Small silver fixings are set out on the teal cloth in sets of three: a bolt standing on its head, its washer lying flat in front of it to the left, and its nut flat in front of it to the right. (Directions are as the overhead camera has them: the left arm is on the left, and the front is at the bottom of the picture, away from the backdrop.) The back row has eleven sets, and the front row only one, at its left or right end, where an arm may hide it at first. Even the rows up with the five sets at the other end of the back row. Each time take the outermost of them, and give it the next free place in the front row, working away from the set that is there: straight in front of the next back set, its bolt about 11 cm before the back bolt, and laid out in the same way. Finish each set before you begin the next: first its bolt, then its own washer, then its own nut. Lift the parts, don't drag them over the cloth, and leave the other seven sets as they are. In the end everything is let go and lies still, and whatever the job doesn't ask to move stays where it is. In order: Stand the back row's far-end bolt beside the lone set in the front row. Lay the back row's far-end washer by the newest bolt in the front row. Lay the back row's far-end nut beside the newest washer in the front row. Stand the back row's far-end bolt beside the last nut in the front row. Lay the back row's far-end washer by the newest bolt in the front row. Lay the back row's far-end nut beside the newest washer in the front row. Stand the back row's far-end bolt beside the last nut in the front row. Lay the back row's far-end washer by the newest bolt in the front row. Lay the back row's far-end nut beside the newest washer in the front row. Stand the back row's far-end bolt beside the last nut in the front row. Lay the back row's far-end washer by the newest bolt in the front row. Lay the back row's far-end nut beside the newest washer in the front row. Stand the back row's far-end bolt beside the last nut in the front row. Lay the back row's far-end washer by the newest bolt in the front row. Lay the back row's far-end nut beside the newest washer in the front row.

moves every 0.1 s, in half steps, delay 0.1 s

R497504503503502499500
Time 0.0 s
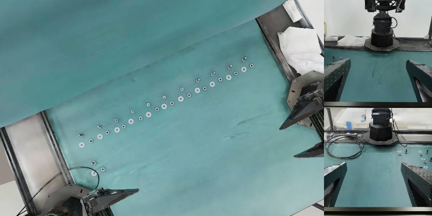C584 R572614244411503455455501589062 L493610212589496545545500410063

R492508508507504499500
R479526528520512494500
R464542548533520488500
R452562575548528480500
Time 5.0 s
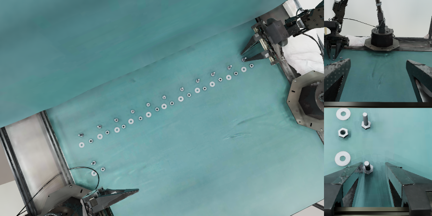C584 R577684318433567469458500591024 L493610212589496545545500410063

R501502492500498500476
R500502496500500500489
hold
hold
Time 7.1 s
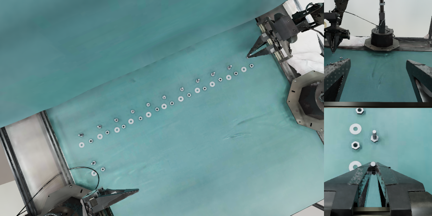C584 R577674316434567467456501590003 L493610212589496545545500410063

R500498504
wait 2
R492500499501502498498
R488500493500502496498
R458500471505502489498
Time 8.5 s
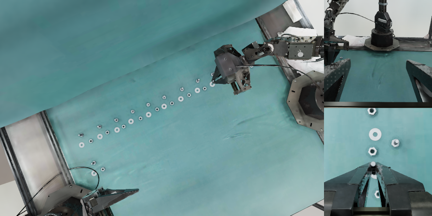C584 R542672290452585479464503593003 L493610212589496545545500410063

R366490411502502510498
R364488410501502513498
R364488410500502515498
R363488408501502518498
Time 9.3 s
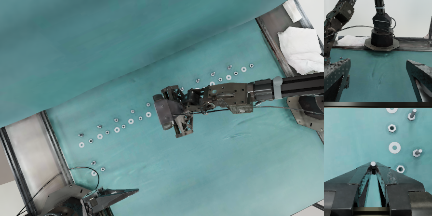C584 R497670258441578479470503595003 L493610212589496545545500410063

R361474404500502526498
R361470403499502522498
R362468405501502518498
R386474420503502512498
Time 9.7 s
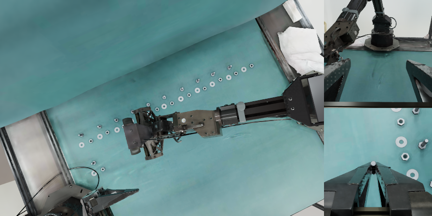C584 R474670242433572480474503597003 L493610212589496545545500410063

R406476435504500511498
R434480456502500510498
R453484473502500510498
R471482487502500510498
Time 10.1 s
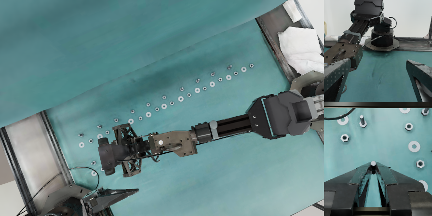C584 R460672231432571482475501597003 L493610212589496545545500410063

R483480493500500509498
R490472493500498509498
R489468495500498509498
R491468492500498509498
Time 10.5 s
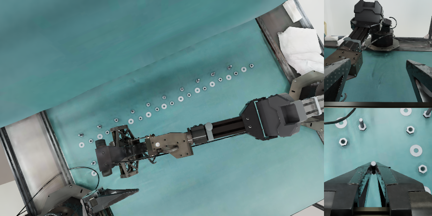C584 R458674231432571483476501597003 L493610212589496545545500410063

R491468492500498509498
R490466493500498511498
R492466492500498509498
R494472493499498506498
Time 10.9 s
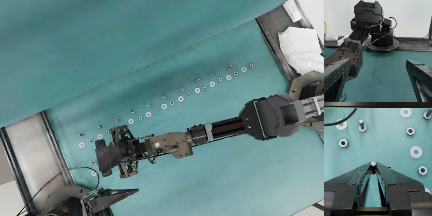C584 R457673231431570482476500597003 L493610212589496545545500410063

R494474498
R496474500
R498482499
R497484501
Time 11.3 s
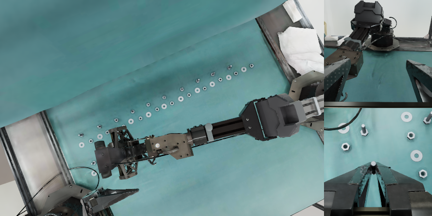C584 R457672230430569482475500597003 L493610212589496545545500410063

R497486501
R499488502
R499490502
hold
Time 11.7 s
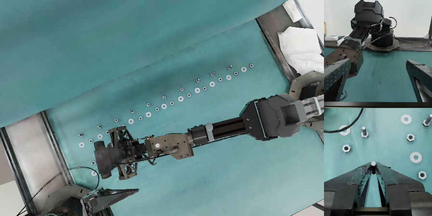C584 R457670230429568482475500597003 L493610212589496545545500410063

R499504502
R501506503
hold
R500506500
R501504503
R502506501
R500504500
hold
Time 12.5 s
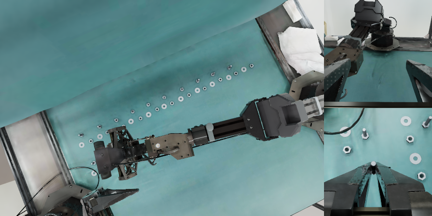C584 R457670230429568482475500597003 L493610212589496545545500410063

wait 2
R500516500
R500530496
R501548494
R503564493
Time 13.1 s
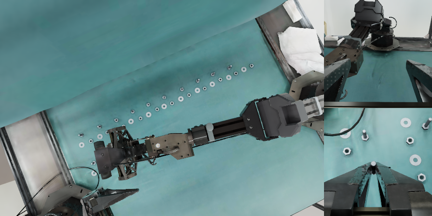C584 R456670230428567481475500597003 L493610212589496545545500410063

R506578492
R508584492
R509576489
R508570492
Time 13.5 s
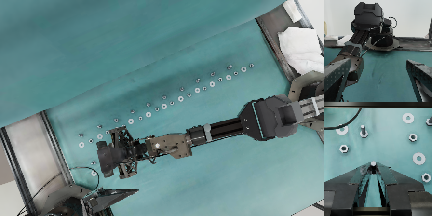C584 R456676230428567482475500597003 L493610212589496545545500410063

R508560492
R509554493
R508538492
R508536492
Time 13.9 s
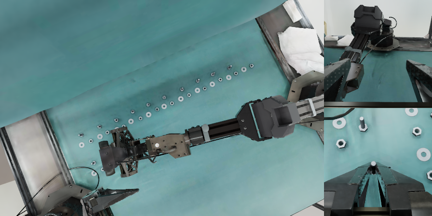C584 R456680229428567482475500597003 L493610212589496545545500410063

R509538493
R509536493
R509534493
R507526494
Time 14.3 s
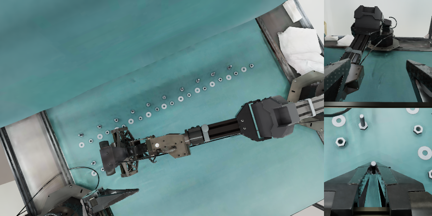C584 R456682229428567482475500597003 L493610212589496545545500410063

R505518498501500498520
R502510501500500500520
R500504500500500500514
hold
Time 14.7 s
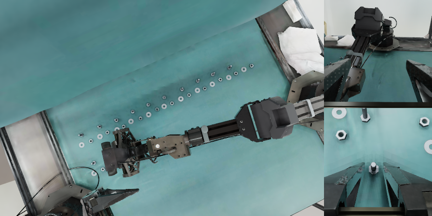C584 R457685229429568482475500597020 L493610212589496545545500410063

hold
R500496500
hold
hold
R499496502
hold
R497496501
R497494501
hold
R497496501
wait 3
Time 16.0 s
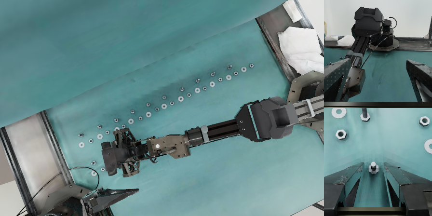C584 R457685229429568482475500597021 L493610212589496545545500410063

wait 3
R501494503
R501486503
R502468501
R501452503
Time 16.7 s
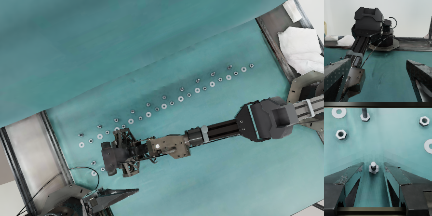C584 R457685229430569482475500597021 L493610212589496545545500410063

R514440508500500500500
R527434518501498498500
R560444543503496493512
R588460564503496488512
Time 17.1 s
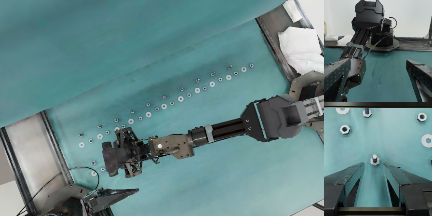C584 R461681230433572482474500596023 L493610212589496545545500410063

R611470590505498483507
R623476599506498481500
R633478601507496479500
R639484597506496476500
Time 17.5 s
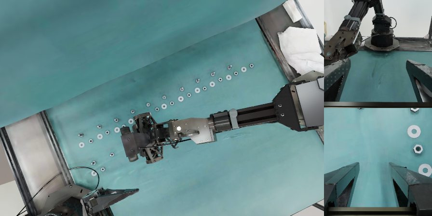C584 R481677243442579482470499595033 L493610212589496545545500410063

R639488596507496475500
R641490592507496475500
R643496593508496473500
R645498594508496473500
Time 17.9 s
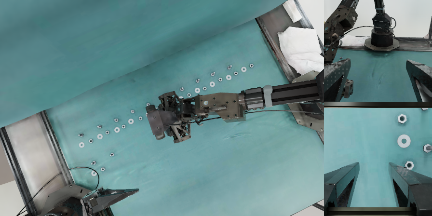C584 R507675261456588485467499594033 L493610212589496545545500410063

R647504593508496473500
R645508592508496473500
R646512590508496471500
R648514591508494471500
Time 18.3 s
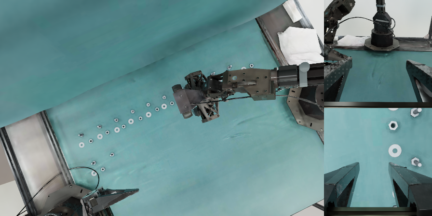C584 R530674277470595489464499593033 L493610212589496545545500410063

R651518590508494471500
R650518591510494472500
R652518588511494470500
R652520586509494469500
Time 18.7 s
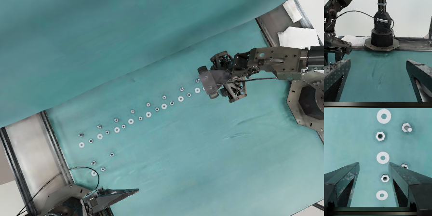C584 R551674291482598494461499592033 L493610212589496545545500410063

R641522577508494471500
R631522570507496475500
R601526548502496479500
R578530532501498483500
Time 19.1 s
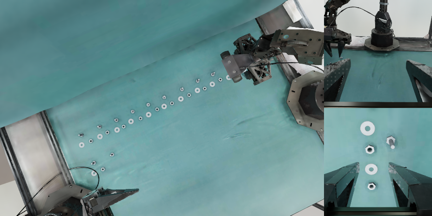C584 R571675306494600500458497591033 L493610212589496545545500410063

R550530511499498487500
R532528501498498490500
R522524494497498492500
R521520492495498491500
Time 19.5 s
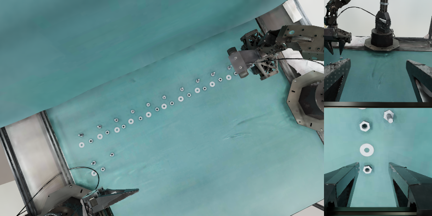C584 R577676309497600502458497591033 L493610212589496545545500410063

R521520492495500491500
R521520492495500491500
R521520492495500491500
R516516494496500494500
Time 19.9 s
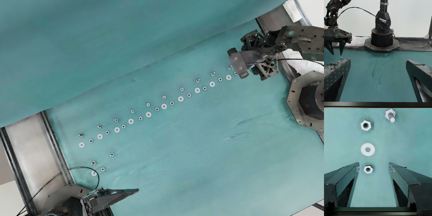C584 R578677309498600502457498590033 L493610212589496545545500410063

R511510496
R505504498
hold
hold
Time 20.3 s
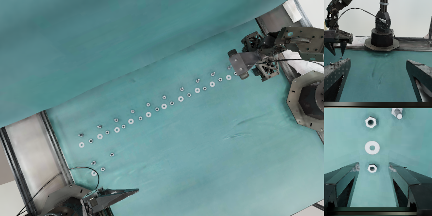C584 R579679309501600500457500590033 L493610212589496545545500410063

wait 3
R499510497
R497518497
R495526496
R495530496
R495526496
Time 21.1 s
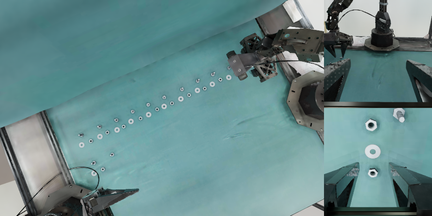C584 R579683309501600500457500590033 L493610212589496545545500410063

R498524495
R498516495
R498510495
R495504496
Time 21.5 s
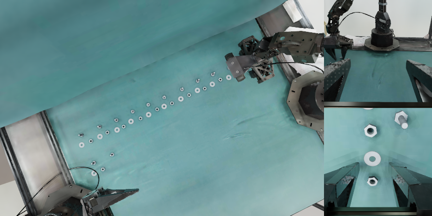C584 R579686308501600500457500590033 L493610212589496545545500410063

R497502497
R498500495
R497498497
R497500497
R497498497
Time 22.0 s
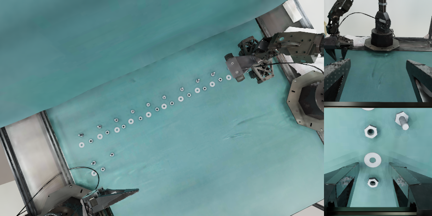C584 R579686308501600500458500591033 L493610212589496545545500410063

R499502497
R500506500
R500508500
R501508498
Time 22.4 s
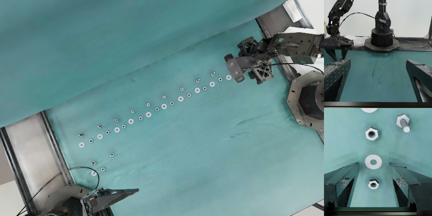C584 R579687308500600500457500590033 L493610212589496545545500410063

R500506500
hold
hold
hold
R500502500499500497467
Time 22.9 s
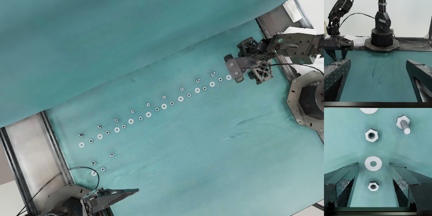C584 R579687308500600500457500590033 L493610212589496545545500410063

R500502500499500497467
R503502499499500497480
R501502498498500499482
R501502498498500499482
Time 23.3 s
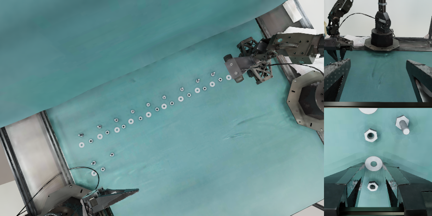C584 R579687308501600500457500590019 L493610212589496545545500410063

R501502498498500499482
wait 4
R501494498
R501486498
R500468500
R495452502
R481444498
R469444491500500509490
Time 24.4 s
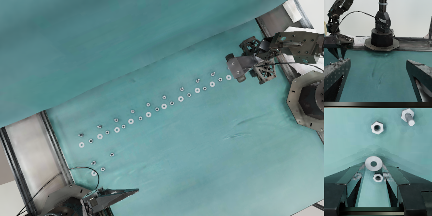C584 R580683307503600499458503591019 L493610212589496545545500410063

R438456467498502514490
R411466448496506520490
R388476427492506523490
R373482416491506525490
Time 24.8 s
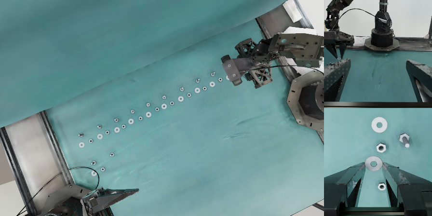C584 R570677300496600497460501592019 L493610212589496545545500410063

R366484411491506526490
R364482410492506529490
R364480410492508529490
R362478411492508529490
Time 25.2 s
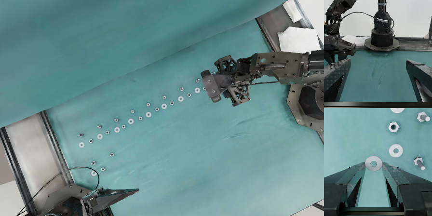C584 R549676285482598492464501593019 L493610212589496545545500410063

R362476411492508529490
R363476410492508529490
R361476409491508531490
R361474409493506532490
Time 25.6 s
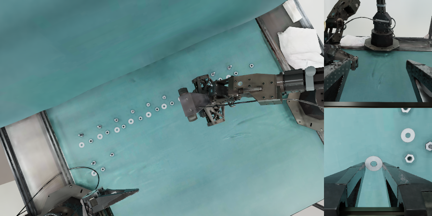C584 R527675269468594489469501595019 L493610212589496545545500410063

R358474410493506532490
R359470408493506532490
R361470409495506533490
R361468409495506533490
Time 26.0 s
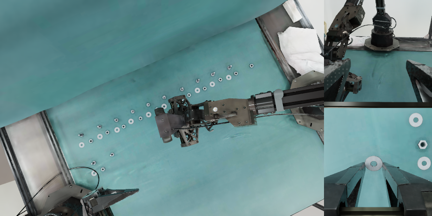C584 R505675253454588487474501597019 L493610212589496545545500410063

R359464408494506534490
R359458408494506534490
R361456409496506535490
R362452407496506535490
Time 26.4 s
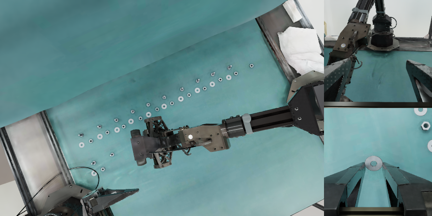C584 R483676237441579487479501598018 L493610212589496545545500410063

R380450419497504531490
R396448433496504529490
R421450455499504523490
R443454471498504519490
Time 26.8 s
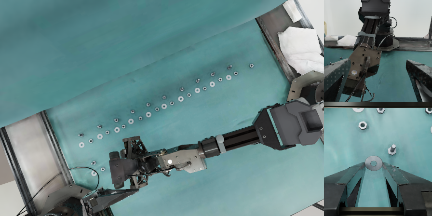C584 R465676223431571488482500598018 L493610212589496545545500410063

R464452487498502514490
R476450494497500512490
R483446499497500512490
R485446500497500512490
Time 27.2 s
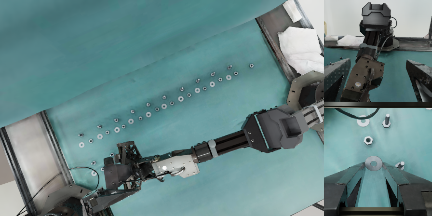C584 R460677220429569488483499599018 L493610212589496545545500410063

R487446501498500510490
R487446501498500510490
R487448499498500510490
R488454502499500508490
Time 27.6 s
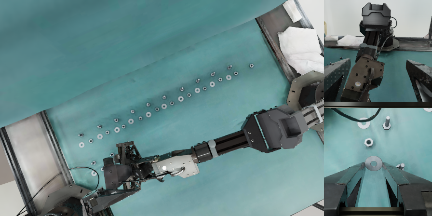C584 R460676220428568488483499599018 L493610212589496545545500410063

R491476500499500508490
R493494501499500506490
R497518501
R500540504
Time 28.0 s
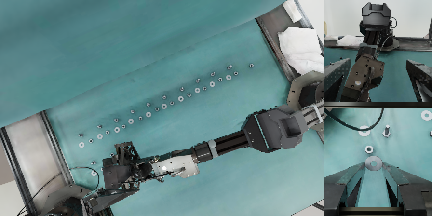C584 R458674220425565488483499599018 L493610212589496545545500410063

R502552501
R504562502
R506562502
R506562502
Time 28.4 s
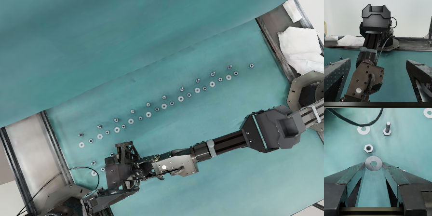C584 R458679219424564488483499599018 L493610212589496545545500410063

R505548504
R506542502
R507534505
R505528504
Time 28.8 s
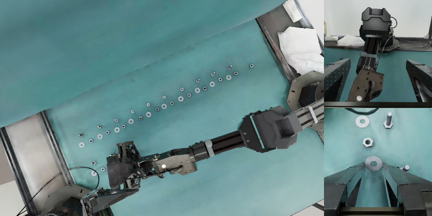C584 R458683219424564488483499599018 L493610212589496545545500410063

R505524504
R505524504
R505524504
R505522504
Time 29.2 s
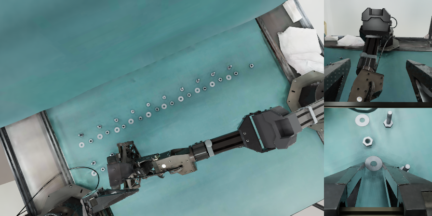C584 R458684219424564488483499599018 L493610212589496545545500410063

R506520502499500497514
R504510502499500497509
R501504503500500500506
R499504506
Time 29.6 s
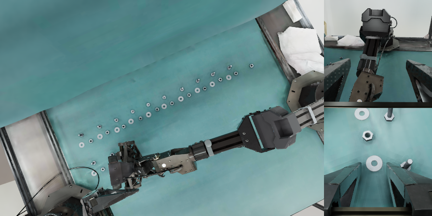C584 R459686220425565487483500599027 L493610212589496545545500410063

R498500504
hold
hold
R498498504
R498498504
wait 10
R500490500
R500482500
R500464500
